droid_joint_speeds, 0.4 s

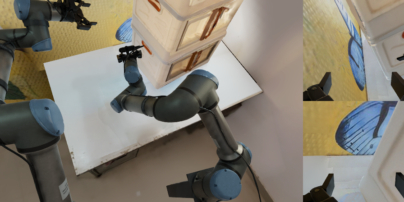R joints -54 -142 -85 14 51 8, 847 -140 123, 90 -13 -43, -4 -98 22, 87. L joints -89 -139 -49 -40 33 70, 882 38 370, 37 -84 -40, -88 -19 -43, 88. Camera 64 33 1002, 42 -23 -88, -24 -96 14

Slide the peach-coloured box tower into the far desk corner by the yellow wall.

[-0.07, -0.03, 0.07, -0.01, 0.00, -0.02, 0.00, 0.00, 0.00, 0.00, 0.00, 0.00, 0.00, 0.00]
